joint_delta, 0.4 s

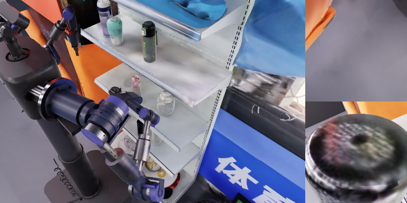R joints 96 -66 -100 -111 84 58 -35, 312 -69 646, 14 95 -28, 92 -23 -32, 65. L joints 54 69 -82 -111 -40 143 3, 401 477 616, -7 2 -100, -70 -71 3, 90. Camera -194 -886 1601, 47 47 -75, 71 -71 0

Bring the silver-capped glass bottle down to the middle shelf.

R469380430533267427532460
